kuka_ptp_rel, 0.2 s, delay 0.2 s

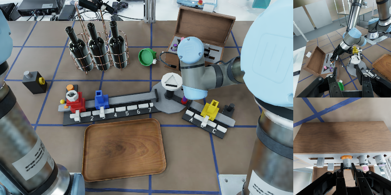R joints 104 -62 119 -193 -116 -156, 631 -197 132, 73 -27 -63, 35 94 0, 22. L joints -81 -111 -72 -122 38 148, 584 120 368, -22 -84 -50, -90 37 -22, 51. Camera 4 6 702, 54 1 -84, 1 -100 -1

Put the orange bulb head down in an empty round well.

R: GRIP(3.5)
L: GRIP(48.8)
